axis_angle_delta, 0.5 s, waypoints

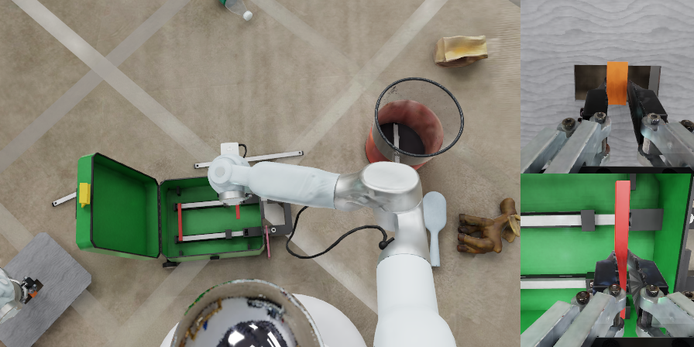R 446 20 133, 9 -1 -100, -2 -100 1, 9. L 254 622 50, 11 13 -98, 69 -72 -2, 16. Camera 99 -10 1425, 30 -3 -95, -10 -99 0

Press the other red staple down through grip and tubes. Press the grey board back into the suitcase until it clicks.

right position: -3.1 -10.4 0.5; rotation: 1.00 0.00 0.05 5.3; gripper: 0.0
left position: 0.4 -0.6 3.3; rotation: -0.80 -0.58 0.17 0.7; gripper: 0.0
